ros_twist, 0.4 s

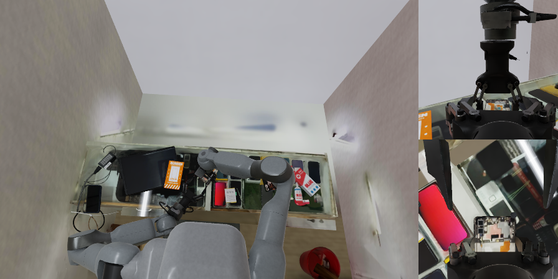R 450 -18 13, 0 0 -100, 50 87 0, 70. L 393 15 107, 85 -49 -18, -50 -87 0, 88. Camera 74 -36 1360, 42 1 -91, 6 -100 1

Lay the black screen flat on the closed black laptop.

right_twist: {linear: {x: -0.001, y: 0.000, z: 0.054}, angular: {x: 0.06, y: 0.13, z: 0.01}}
right_gripper: {position: 0.055}
left_twist: {linear: {x: 0.000, y: 0.000, z: 0.000}, angular: {x: 0.00, y: 0.00, z: 0.00}}
left_gripper: {position: 0.089}
